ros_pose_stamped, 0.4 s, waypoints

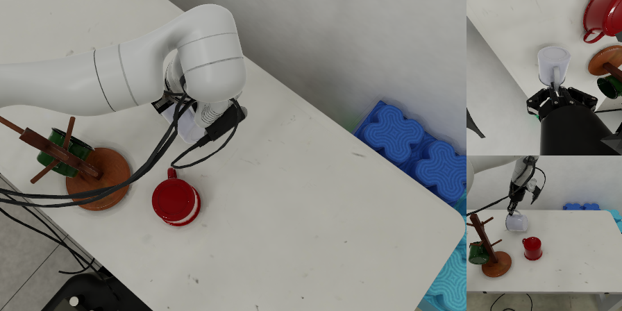R 603 138 143, -5 38 -93, -99 -10 1, 14. Camera 525 -193 885, 13 20 -97, 84 -55 0
pose: {position: {x: 0.6031, y: 0.1376, z: 0.1431}, orientation: {x: -0.728, y: 0.658, z: 0.146, w: 0.126}}
gripper: {position: 0.0137}

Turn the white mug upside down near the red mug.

pose: {position: {x: 0.6024, y: 0.1476, z: 0.1471}, orientation: {x: -0.746, y: 0.665, z: 0.029, w: 0.025}}
gripper: {position: 0.0000}
